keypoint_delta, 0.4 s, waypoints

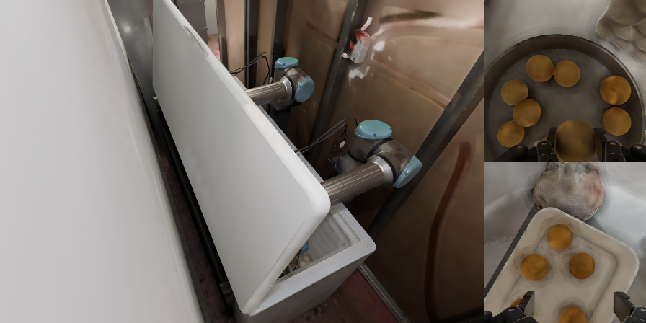R -102 1339 995, 0 98 18, 79 10 -60, 88. L 144 1367 427, 0 100 0, 80 0 -60, 45. Camera 1471, 0 75 66, 100 0 0

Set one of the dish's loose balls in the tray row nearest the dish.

R526535502501498502503499506 L500500500468500524533500476
